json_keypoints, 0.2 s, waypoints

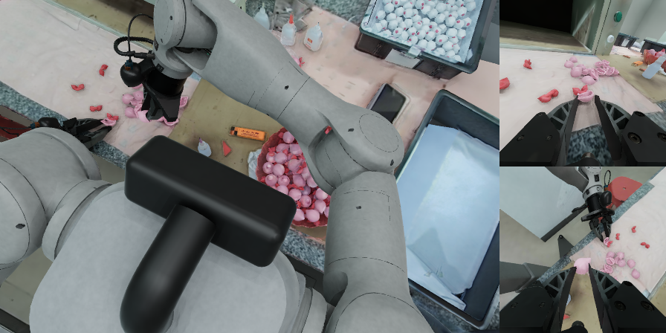R 209 269 176, -42 32 -85, 69 72 -8, 25. L 171 423 14, 81 -41 -41, -35 -91 22, 30. Camera 46 -49 875, 22 11 -97, 45 -89 0
{"right": {"points": [259.4, 231.3, 278.2, 193.2, 253.3, 177.9, 224.6, 285.6, 174.5]}, "left": {"points": [73.0, 472.7, 63.5, 161.9, 400.4, 20.0, 179.4, 446.3, 8.6]}}

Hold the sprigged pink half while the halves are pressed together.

{"right": {"points": [259.7, 231.7, 278.2, 196.0, 255.7, 177.5, 222.4, 283.2, 174.6]}, "left": {"points": [77.4, 470.7, 61.4, 167.6, 401.3, 17.5, 182.8, 441.6, 7.4]}}
